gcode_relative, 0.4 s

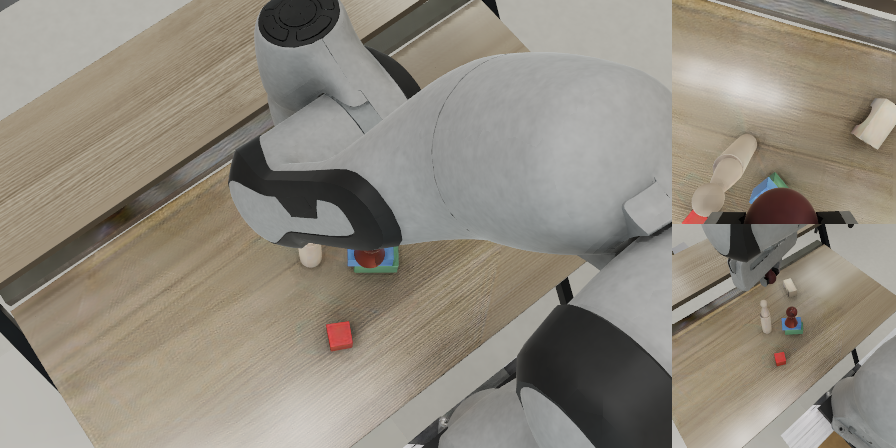R 365 -10 191, -9 -2 -100, 25 -97 0, 31. Camera 65 205 1067, 26 -20 -95, -61 -80 0

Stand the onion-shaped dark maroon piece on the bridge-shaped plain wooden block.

G91 G1 X33.1 Y-69.9 Z-49.2 A0.1 B0.1 C-7.5 S27.4
